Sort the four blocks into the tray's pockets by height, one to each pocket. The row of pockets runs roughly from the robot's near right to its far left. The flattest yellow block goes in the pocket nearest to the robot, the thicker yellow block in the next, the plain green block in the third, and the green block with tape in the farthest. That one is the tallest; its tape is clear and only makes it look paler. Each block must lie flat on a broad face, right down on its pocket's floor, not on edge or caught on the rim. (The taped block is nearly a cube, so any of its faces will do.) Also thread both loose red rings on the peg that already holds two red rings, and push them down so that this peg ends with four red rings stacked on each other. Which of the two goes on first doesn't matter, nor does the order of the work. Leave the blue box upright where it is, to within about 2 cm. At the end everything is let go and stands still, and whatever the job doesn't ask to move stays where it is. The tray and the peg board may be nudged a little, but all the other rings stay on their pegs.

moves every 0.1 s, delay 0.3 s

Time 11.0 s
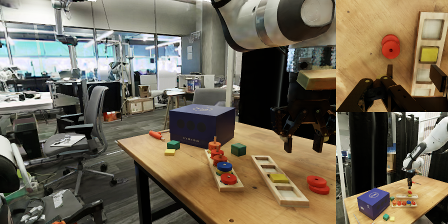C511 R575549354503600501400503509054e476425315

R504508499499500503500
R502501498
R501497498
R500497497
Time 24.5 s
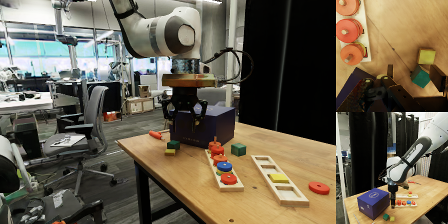C511 R508551402498600501400498509053e455418321

R497511497500504499500
R500506499500503499500
R501502499500503499500
R501498500500503499500
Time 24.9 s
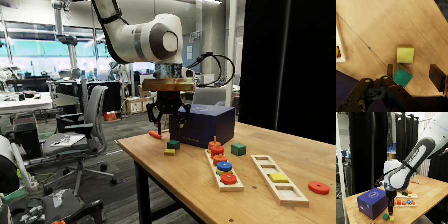C511 R499554404499600500401499513053e453417322

R501496499500503499500
R501496499499503499500
R501496499499503499500
R501496499
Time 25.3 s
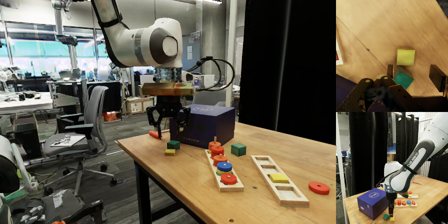C511 R498556404499600501401499513053e454418323

R500496499
R500496499
R500496499
R500496499
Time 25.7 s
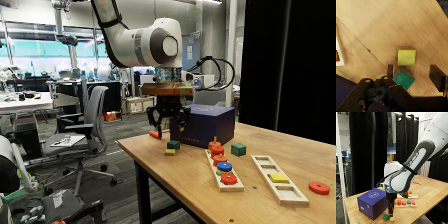C511 R499556404500600500401500515053e454418323

R499497499
R499498499
R499499498
R499500498
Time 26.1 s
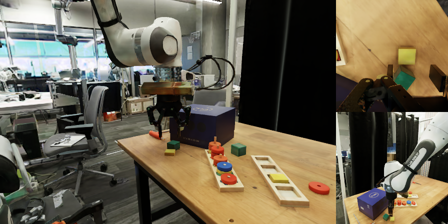C511 R499556404500600501401500516053e453418323

hold
hold
hold
hold
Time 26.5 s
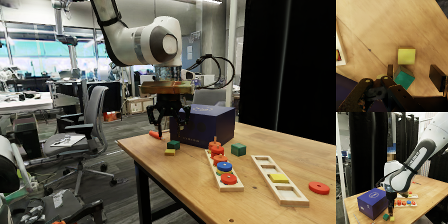C511 R499555404500600500401500516053e453418323

hold
R500509500
R501517500
R501527499
R501535500
R501535502
R500531504
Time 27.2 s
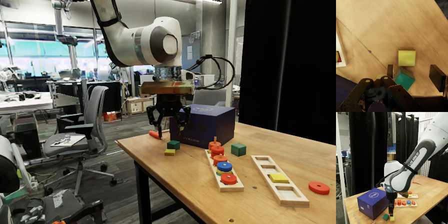C511 R499556403500600499401500515053e454418323

R500524505
R501518506
R501512506503500500500
R502509506503500499500
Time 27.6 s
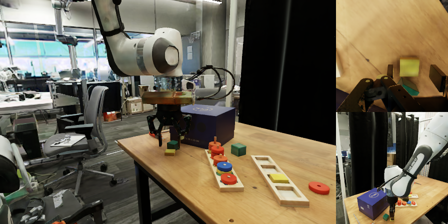C511 R499564402500600497401500515053e457420326

R502508506503500499500
R502508506
R501508505
R500508504
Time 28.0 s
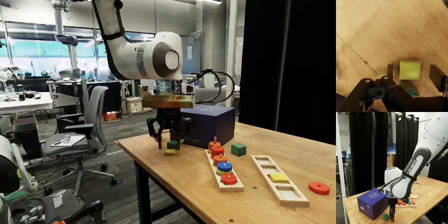C511 R499565402499600498401500515053e458421328

R500506502
R500503500
R500500500500500500460
R500499499500500500460
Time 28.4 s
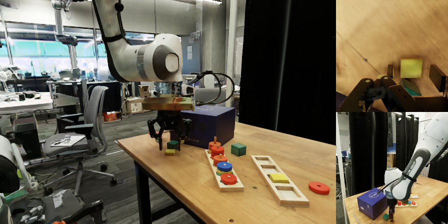C511 R499567404500600500401500515053e459421328

R500498499500500500460
R500498499500500500460
R500498499500500500466
R500498499500500500469
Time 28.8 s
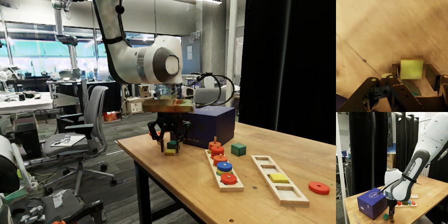C511 R499568404500600500401500515037e459422329

R499489498500500500469
R499481496500500500469
R508465488
R515452478
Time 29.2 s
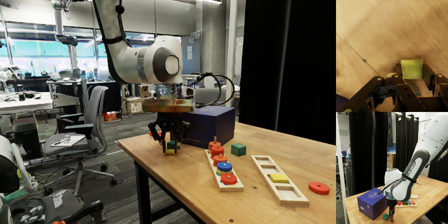C511 R499568404500600500401500515030e459422329

R534451459
R548456443
R558471430499498503490
R562484425499497503490
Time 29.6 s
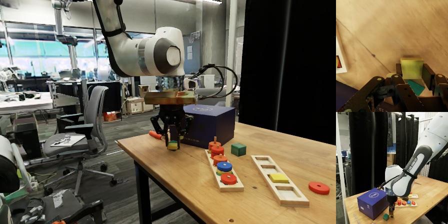C511 R503560402502600501401502516030e457419325

R561493425500497504490
R559498428500496504490
R559499431500496504490
R560499434500496504490
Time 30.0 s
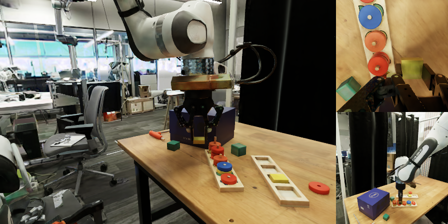C511 R523552383503600500401503517030e455416315

R559501440501496504490
R559504445501497504490
R551510457501497504490
R543514467501497504490
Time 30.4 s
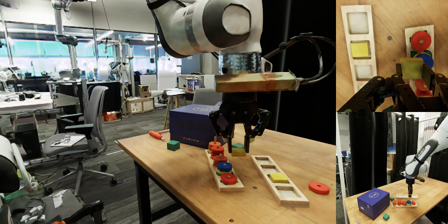C511 R542551360503600499401504515030e459416311

R527523483501497505490
R515531495501497505490
R508530503502497504490
R506527507502497503490
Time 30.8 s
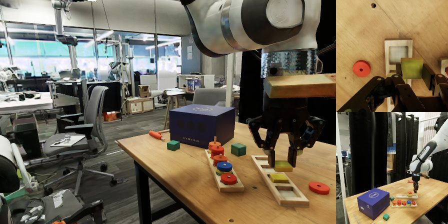C511 R557552344504600499401504515030e465418310

R506517507503497502490
R506509507503498501490
R506504507503498501490
R505502507503498501490
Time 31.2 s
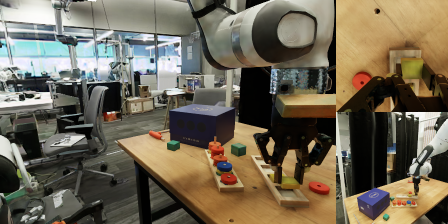C511 R558559342501600498401501514030e471421311

R505502507503498501490
R504502506503498501490
R504503505
R503503503
